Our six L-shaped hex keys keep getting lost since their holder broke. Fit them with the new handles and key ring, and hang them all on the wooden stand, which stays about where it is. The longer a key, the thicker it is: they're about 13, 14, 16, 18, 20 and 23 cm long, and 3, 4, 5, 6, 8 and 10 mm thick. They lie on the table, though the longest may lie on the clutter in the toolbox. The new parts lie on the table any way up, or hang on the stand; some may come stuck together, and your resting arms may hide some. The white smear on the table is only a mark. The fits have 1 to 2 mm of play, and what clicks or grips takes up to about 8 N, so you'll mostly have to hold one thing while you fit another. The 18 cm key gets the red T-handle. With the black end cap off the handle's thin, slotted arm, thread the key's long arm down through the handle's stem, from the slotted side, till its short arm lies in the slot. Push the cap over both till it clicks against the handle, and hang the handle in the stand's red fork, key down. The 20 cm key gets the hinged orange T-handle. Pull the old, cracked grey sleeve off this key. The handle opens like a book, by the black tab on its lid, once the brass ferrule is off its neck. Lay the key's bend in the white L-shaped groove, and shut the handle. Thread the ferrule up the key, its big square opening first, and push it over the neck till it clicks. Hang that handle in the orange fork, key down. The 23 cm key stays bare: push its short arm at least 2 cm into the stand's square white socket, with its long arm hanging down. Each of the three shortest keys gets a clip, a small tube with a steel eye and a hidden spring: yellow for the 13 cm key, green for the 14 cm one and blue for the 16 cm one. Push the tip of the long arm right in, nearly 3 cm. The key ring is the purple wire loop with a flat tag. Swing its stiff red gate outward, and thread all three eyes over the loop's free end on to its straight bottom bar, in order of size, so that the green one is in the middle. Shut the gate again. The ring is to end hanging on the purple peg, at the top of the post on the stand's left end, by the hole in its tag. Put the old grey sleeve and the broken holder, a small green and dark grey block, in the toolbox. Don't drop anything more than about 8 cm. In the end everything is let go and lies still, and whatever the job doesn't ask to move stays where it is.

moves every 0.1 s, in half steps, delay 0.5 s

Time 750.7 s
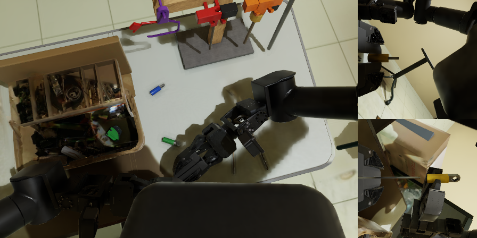C577 R505682254427521435436449557003e609620280 L512659241600502493493548413015e398613208

hold
hold
hold
R503498497495498503498
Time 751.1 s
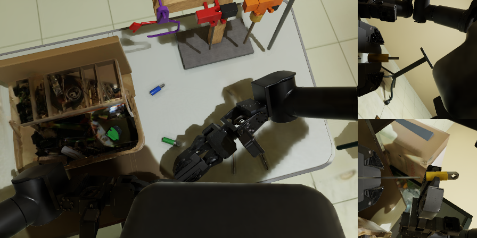C577 R505681253427520435436449557003e609620280 L512660240600501493493549413015e399615207

R508496494494496505498
R508502494495496503498
R506504495
R503502497
R503502497
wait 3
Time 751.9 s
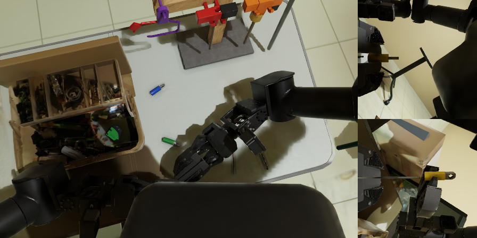C577 R505680253427517433436449557003e607621280 L512660240600501493493549413015e399615207

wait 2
R502498501502500501498
hold
R500494500
R500492500
R503490499
R501490498
R501490496
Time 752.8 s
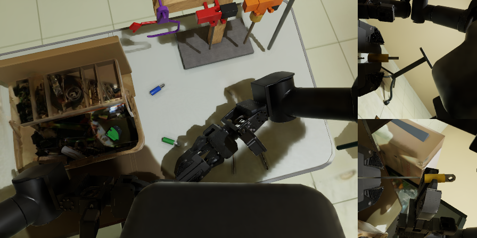C577 R506681252428517433435449557003e607622280 L512659240600501493493549413015e399615207

R502490494
R504492495
R504492495
R504490495
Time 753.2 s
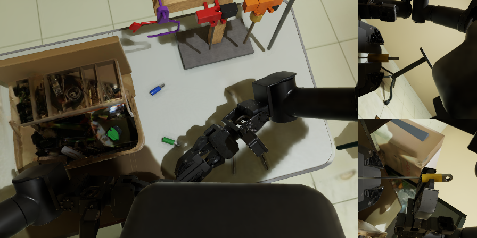C577 R506679252427517433436449557003e609621280 L512659240600501493493549413015e399615207

R502488492
R502488492 L497504501
R503486490 L497504501
R502488492 L497504501
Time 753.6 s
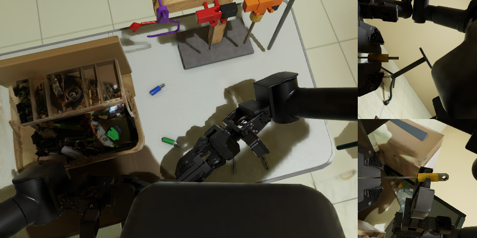C577 R507678251427517433436449557003e610620280 L512659240600501493493549413015e399615207

R503484490 L497504501
R503486490 L497506501
R503486490 L497506501
R504484489 L497506501
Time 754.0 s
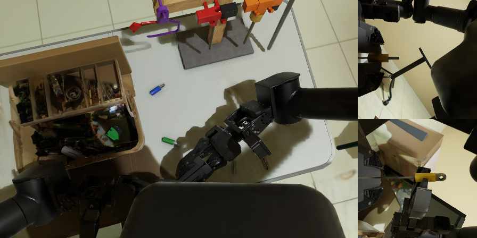C577 R507677251427517434436449557003e612618279 L513659240600500492493549413015e399615207

R504482489 L497506501
R503486490 L497506501
R503486490 L499506502
R503486490 L499504502
